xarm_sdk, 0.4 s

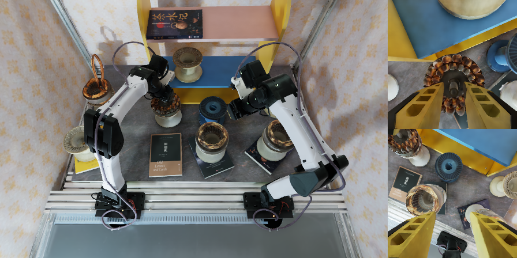R 271 -174 282, 35 16 -92, 43 -90 0, 56. L 427 129 166, 38 -15 -91, -38 -93 0, 30. Camera -177 -13 949, 48 1 -87, 0 -100 -1
right.set_servo_cartesian([271.3, -173.9, 281.8, 179.7, -22.9, 25.6])
right.set_gripper_position(511)
left.set_servo_cartesian([427.4, 129.4, 166.3, -179.9, -23.9, -22.1])
left.set_gripper_position(278)

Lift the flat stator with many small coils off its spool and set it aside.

right.set_gripper_position(514)
left.set_servo_cartesian([422.9, 131.9, 153.5, -179.8, -22.4, -21.6])
left.set_gripper_position(273)
